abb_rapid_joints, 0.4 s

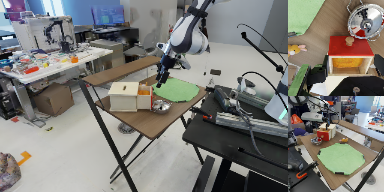R joints 1 23 14 -136 32 179 -53, 565 129 135, 31 19 -93, -55 83 -2, 87. Camera 146 845 529, 50 -71 -50, -82 -58 0
MoveAbsJ [1.1,23.2,14.2,-135.8,32.4,178.9,-52.9], vmax, fine, tool0;
g_MoveTo 86.9;

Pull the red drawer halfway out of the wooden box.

MoveAbsJ [5.5,15.9,9.6,-139.8,30.9,173.9,-48.8], vmax, fine, tool0;
